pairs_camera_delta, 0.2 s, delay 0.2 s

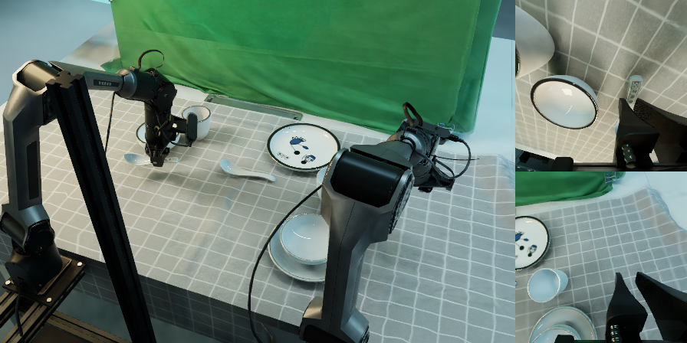R 323 23 1024, 28 32 90, 86 34 -39, 27. L -239 -31 1209, -13 66 74, 2 75 -66, 17. Camera 838, 0 -74 -67

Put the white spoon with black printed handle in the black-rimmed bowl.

R: position x=+0 y=+0 z=+0 rotation rx=+0.0 ry=+0.0 rz=+0.1 grip=+1 | L: position x=+2 y=-2 z=-2 rotation rx=+0.4 ry=+0.3 rz=-0.3 grip=-17
